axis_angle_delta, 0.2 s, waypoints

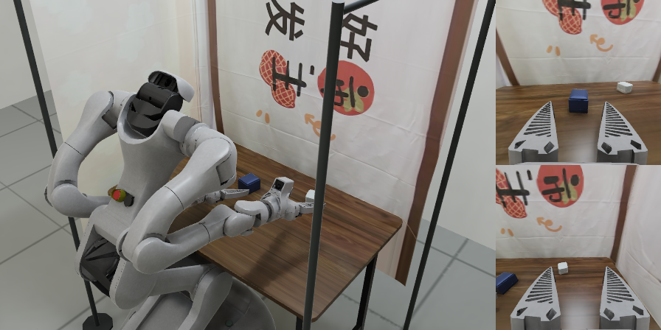R 341 -268 173, 93 -1 -36, -2 -100 0, 119. L 363 68 57, 96 -11 -27, -12 -99 0, 119. Camera -836 -997 1244, 63 53 -56, 64 -77 0

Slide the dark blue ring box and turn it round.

left position: 1.8 -0.4 -0.8; rotation: 0.74 -0.60 0.31 0.2; gripper: 11.3
